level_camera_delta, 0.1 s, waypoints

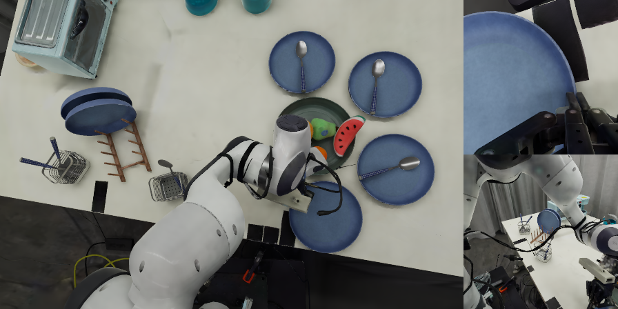R 50 896 -42, 3 84 -55, -91 25 32, 4. Camera 926, -15 98 12, 99 15 0

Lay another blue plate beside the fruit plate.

R500500500500500500518
